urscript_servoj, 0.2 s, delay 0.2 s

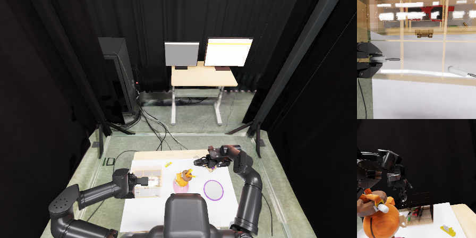R joints 83 -152 -32 -58 -142 64 82, 458 -117 232, -12 99 -2, -21 -5 -98, 0. L joints -111 73 -135 -133 21 55 -56, 321 325 86, -7 0 -100, -100 -2 7, 12. Camera -42 38 1211, 68 -4 -73, -3 -100 2
servoj([1.4529, -2.6538, -0.5648, -1.0070, -2.4860, 1.1257, 1.4257]) # right
rq_move(255) # right
servoj([-1.9383, 1.2673, -2.3648, -2.3220, 0.3622, 0.9629, -0.9701]) # left
rq_move(227) # left

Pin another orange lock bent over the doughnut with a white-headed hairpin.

servoj([-2.0206, 1.2996, -2.3682, -2.3655, 0.3299, 0.9877, -1.0620]) # left
rq_move(255) # left
